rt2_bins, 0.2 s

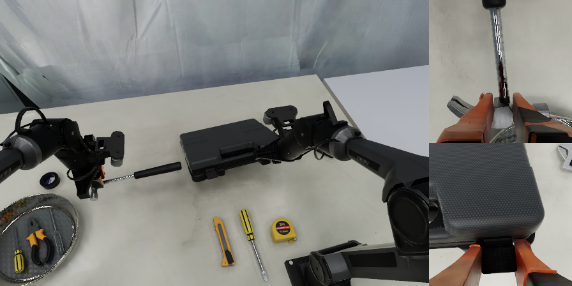R 290 -280 122, 39 2 -92, 1 -100 -1, 28. L 309 180 124, 0 -5 -100, -100 3 0, 19. Camera -92 -15 717, 60 -15 -78, -21 -98 2

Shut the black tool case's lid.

0 125 128 113 128 132 128 196 128 128 128 128 128 128 255
